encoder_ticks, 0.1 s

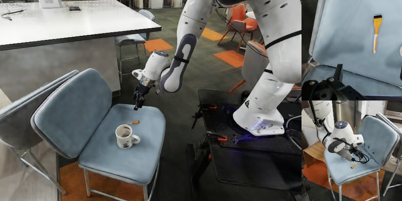R joints -33 43 17 -127 -23 189 -16, 598 -89 140, 39 11 -91, -26 97 0, 88. Camera 468 526 750, 4 -74 -68, -99 -9 4
1671,2538,2236,605,1788,4194,1865,88

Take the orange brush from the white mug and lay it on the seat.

1665,2511,2248,583,1786,4170,1866,88
